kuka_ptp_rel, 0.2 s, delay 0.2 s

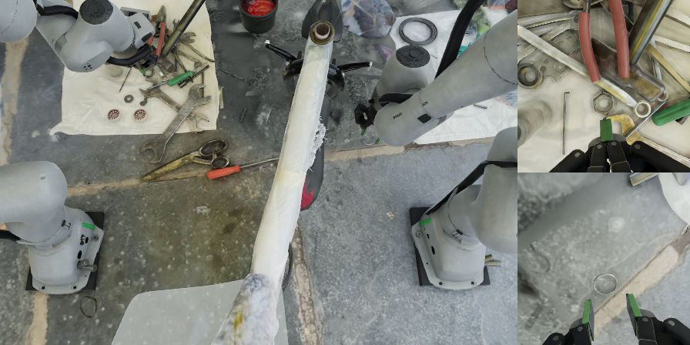R joints -110 5 141 -169 -2 165 68, 265 -323 42, -4 3 -100, -56 -83 0, 42. L joints 10 16 -24 -143 43 168 -45, 485 332 57, 23 -3 -97, -12 -99 0, 0. Camera -270 -14 1147, 36 1 -93, -1 -100 -1

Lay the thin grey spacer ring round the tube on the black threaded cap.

R: PTP_REL {A1 -1.77, A2 -2.74, A3 4.23, A4 1.32, A5 10.19, A6 0.32, A7 -7.53}
R: GRIP(42.1)
L: PTP_REL {A1 0.47, A2 3.30, A3 -0.97, A4 3.84, A5 -2.28, A6 -4.71, A7 2.06}
